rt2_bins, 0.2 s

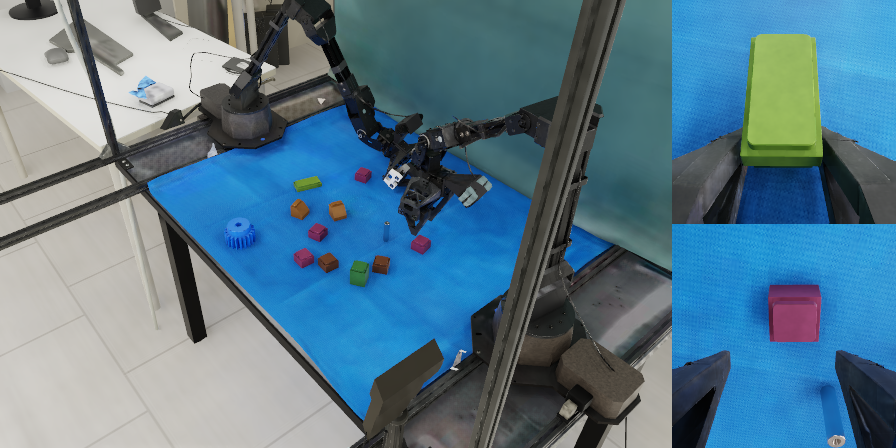R 53 -144 62, 0 1 -100, -98 -21 0, 56. L 210 -22 19, 24 -87 -42, -96 -27 0, 31. Camera -711 -804 891, 48 60 -64, 78 -63 0

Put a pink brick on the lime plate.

0 128 128 125 128 128 128 54 128 128 128 128 128 128 200
